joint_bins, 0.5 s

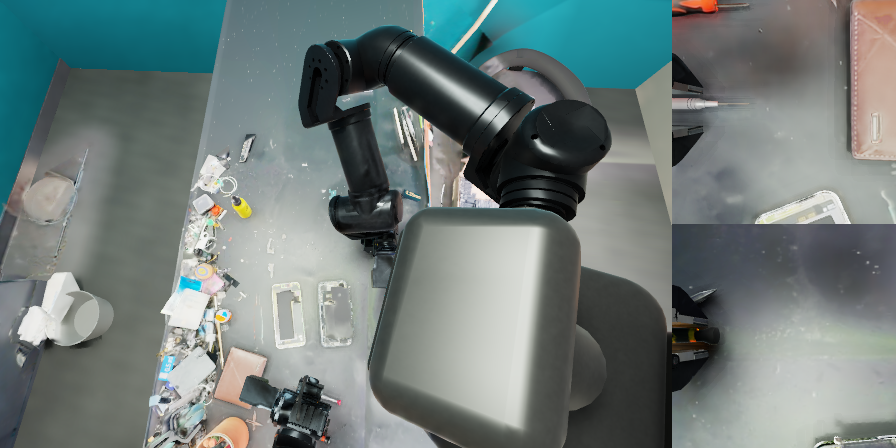R joints 98 -149 -34 -132 -66 52 -27, 135 -198 18, 0 0 -100, 97 26 0, 19. L joints -40 64 -94 -124 124 16 64, 188 194 33, -2 -1 -100, 0 -100 1, 25. Camera 178 26 897, 9 -28 -96, -95 -30 0

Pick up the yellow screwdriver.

129 127 129 129 130 127 130 0 120 128 134 128 145 139 120 60
